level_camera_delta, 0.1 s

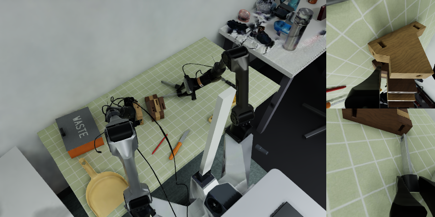R 92 1123 969, -76 65 2, -27 -34 90, 28. L -128 1056 791, 37 70 61, -24 -56 79, 86. Camera 1147, 0 79 61, 100 0 0

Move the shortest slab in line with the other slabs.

R500500500500500500489 L500505508501499501501
